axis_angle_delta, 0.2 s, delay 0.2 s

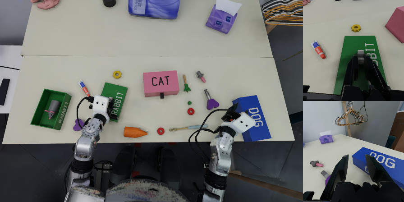R 353 -290 96, 87 -45 -18, -47 -88 -9, 40. L 303 217 25, 83 -4 -55, -5 -100 0, 12. Camera 146 34 691, 27 2 -96, 19 -98 3

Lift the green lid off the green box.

right position: -1.0 -0.5 -1.2; rotation: 0.19 0.21 -0.96 18.2; gripper: 3.9
left position: 0.0 0.0 0.0; gripper: 0.0
